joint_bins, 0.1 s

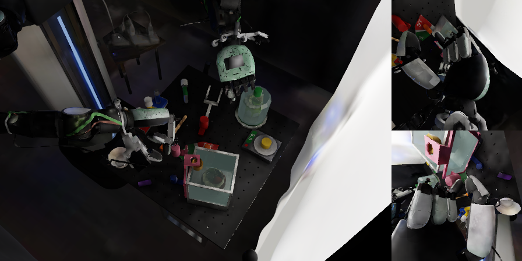R joints -7 -42 49 -129 27 10, 452 -155 160, 13 -4 -99, -28 -96 0, 8, tips 43 89 65, 44 55 70, 24 75 5, 38 75 -8, 53 71 -22. L joints -6 -62 67 -8 31 89, 493 114 179, -18 -18 -97, 71 -71 0, 41, tips 20 -107 77, 22 -40 78, 16 -73 12, 32 -74 0, 49 -73 -10. Camera 724 -396 902, -28 41 -87, 82 57 0

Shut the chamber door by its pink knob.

127 129 125 129 125 128 23 128 128 128 128 128 128 128 128 128 128 128 128 128 128 128 128 128 128 128 128 128 127 128 128 128 128 128 128 128 128 128 128 128 128 128 128 128
